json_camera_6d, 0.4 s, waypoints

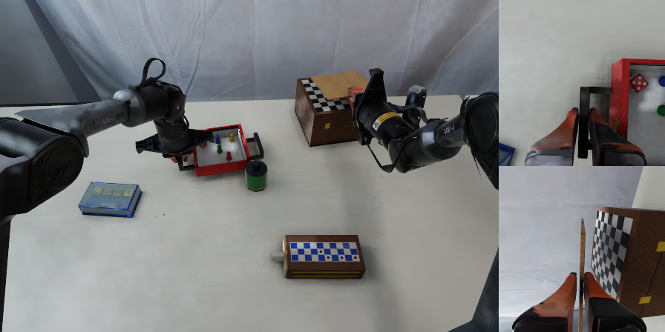R 232 -156 725, -19 -60 77, 7 78 63, 4. L -163 -24 779, -6 42 91, 98 -16 13, 10. Camera 592, -3 -68 -73
{"right": {"position": [0.232, -0.156, 0.725], "rotation": [0.979, -0.176, 0.104, 0.073, 0.777, 0.625], "gripper": 0.004}, "left": {"position": [-0.163, -0.024, 0.779], "rotation": [-0.197, -0.894, 0.403, 0.979, -0.156, 0.133], "gripper": 0.010}}

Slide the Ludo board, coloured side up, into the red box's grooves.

{"right": {"position": [0.218, -0.148, 0.687], "rotation": [0.925, -0.377, -0.042, 0.319, 0.715, 0.622], "gripper": 0.000}, "left": {"position": [-0.173, -0.016, 0.703], "rotation": [-0.418, -0.810, 0.410, 0.908, -0.367, 0.202], "gripper": 0.000}}
